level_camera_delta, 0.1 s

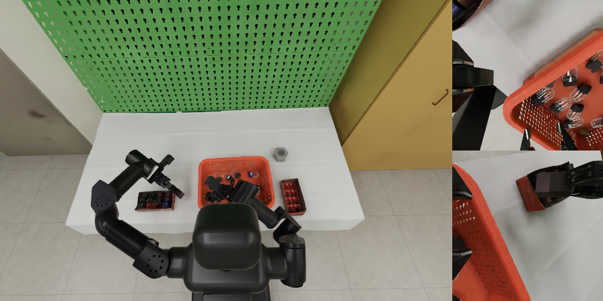R -132 1235 479, -65 71 27, 41 2 91, 53. L -316 1198 485, 52 81 -25, 64 -57 -52, 22. Camera 1403, -2 85 53, 100 2 0

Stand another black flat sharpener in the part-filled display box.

R505511501495509494501 L473498493510516507478
